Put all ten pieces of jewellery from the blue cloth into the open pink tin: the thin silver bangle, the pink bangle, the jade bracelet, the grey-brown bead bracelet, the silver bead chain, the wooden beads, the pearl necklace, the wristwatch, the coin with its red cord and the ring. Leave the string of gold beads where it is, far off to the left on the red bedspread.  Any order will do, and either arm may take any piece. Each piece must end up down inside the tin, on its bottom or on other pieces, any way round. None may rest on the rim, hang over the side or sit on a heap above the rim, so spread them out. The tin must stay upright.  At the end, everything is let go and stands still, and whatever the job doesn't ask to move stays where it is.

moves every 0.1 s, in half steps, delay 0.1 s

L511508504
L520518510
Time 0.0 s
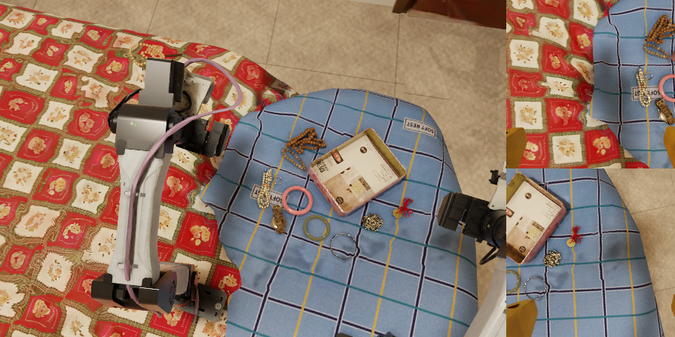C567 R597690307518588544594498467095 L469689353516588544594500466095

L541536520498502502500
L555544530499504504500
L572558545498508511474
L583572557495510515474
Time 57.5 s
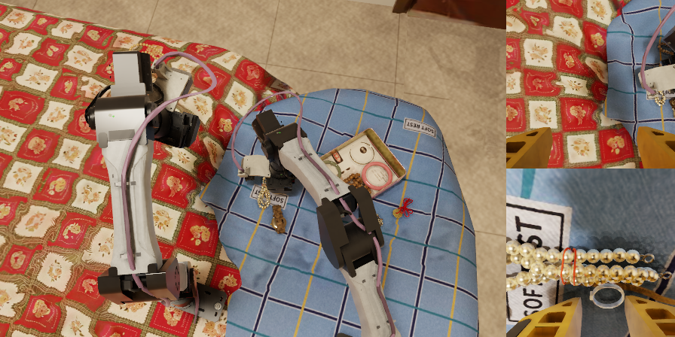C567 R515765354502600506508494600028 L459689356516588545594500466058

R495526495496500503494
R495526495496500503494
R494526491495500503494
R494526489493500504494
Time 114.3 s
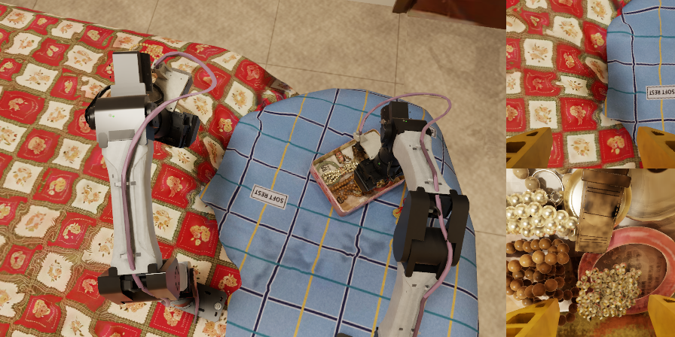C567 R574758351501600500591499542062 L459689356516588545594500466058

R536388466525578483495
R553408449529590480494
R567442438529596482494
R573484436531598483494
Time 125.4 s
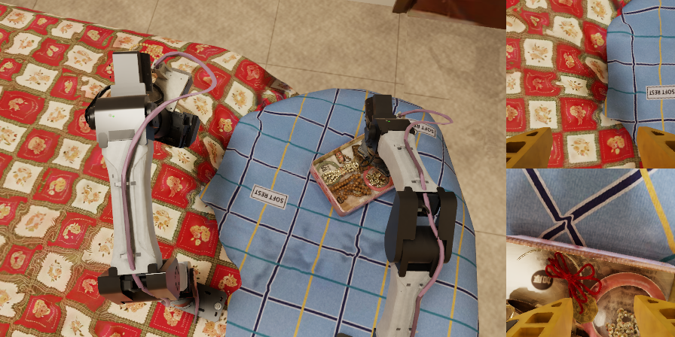C567 R579755365531594516568490427043 L459689356516588545594500466058

R494352491510498498540
R477336476514498497533
R462332463516498497512
R441364442512498498506
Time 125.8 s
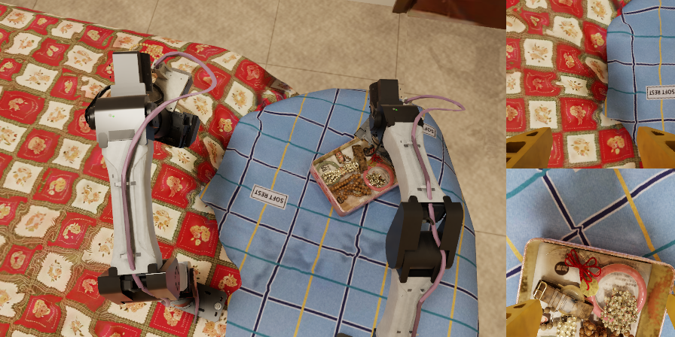C567 R577739366532592521569493428090 L459689356516588545594500466058

R429396433510498498500
R429434431506500499500
R434464428504504499500
R448484435
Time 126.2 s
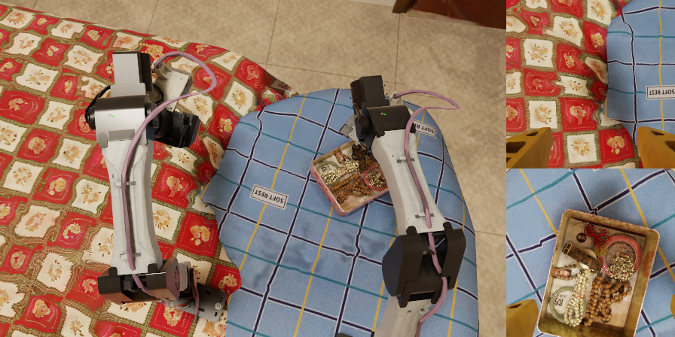C567 R563723358532590528571497430093 L459689356516588545594500466058

R458488443502506500500
R471486455504506499500
R478482462504506499500
R492482471504506501500
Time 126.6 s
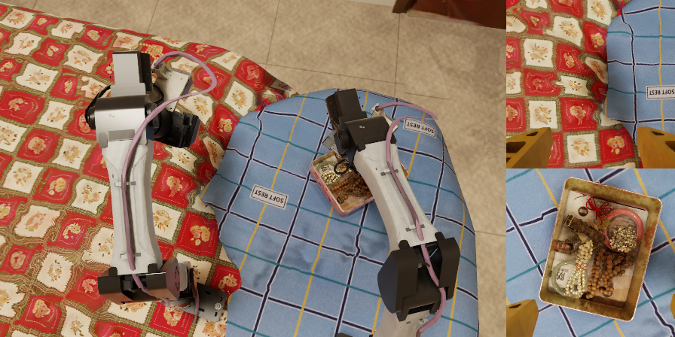C567 R555724352533590528571496430093 L459689356516588545594500466058

R502482479
R508486480
R509486482
R509486482
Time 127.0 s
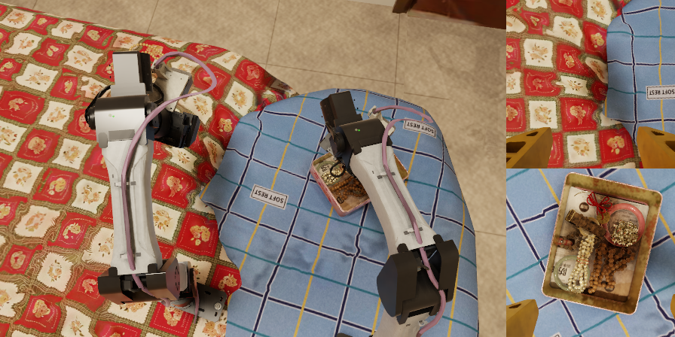C567 R555723351533590528570497429093 L459689356516588545594500466058

R509484484
R509484484
R507484486
R508490488
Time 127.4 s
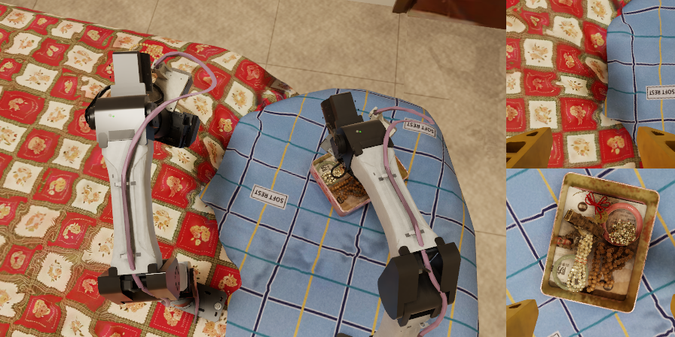C567 R555722350532590528570497428093 L459689356516588545594500466058

R508492490
R508492490
R506492491
R506492491
R506492491
R506492491
R506492491
R506492491
R507494493
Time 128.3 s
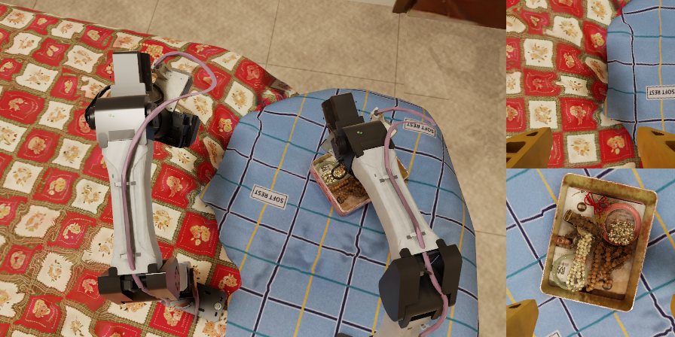C567 R555722349532590528570497428093 L459689356516588545594500466058

R504498497
hold
hold
hold
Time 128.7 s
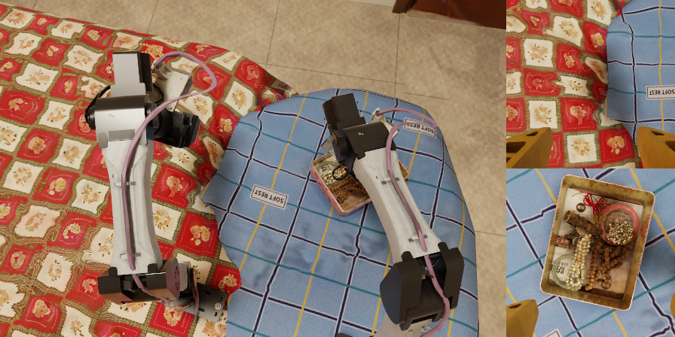C567 R555721349532590529570498428093 L459689356516588545594500466058

hold
hold
hold
hold
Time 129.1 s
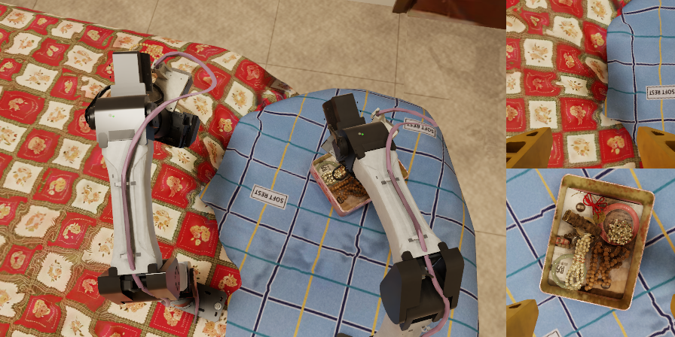C567 R555721349533590529570498428093 L459689356516588545594500466058

hold
hold
hold
hold
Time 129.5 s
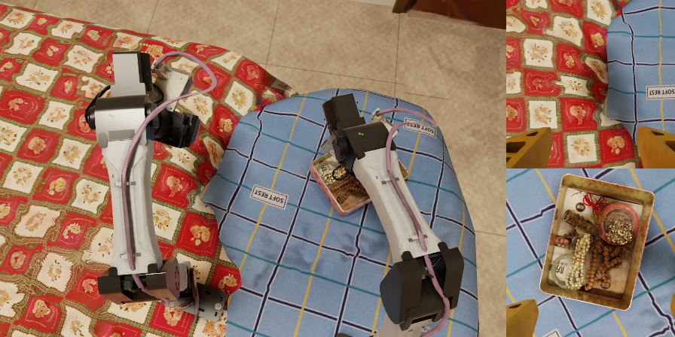C567 R555721349533590529570498428093 L459689356516588545594500466058

hold
hold
hold
hold
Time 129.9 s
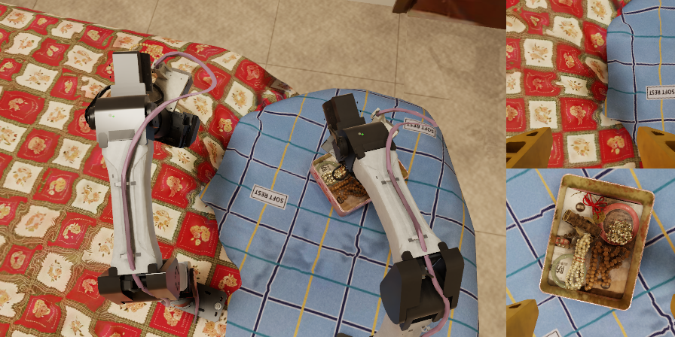C567 R555721349533590529570498428093 L459689356516588545594500466058

done
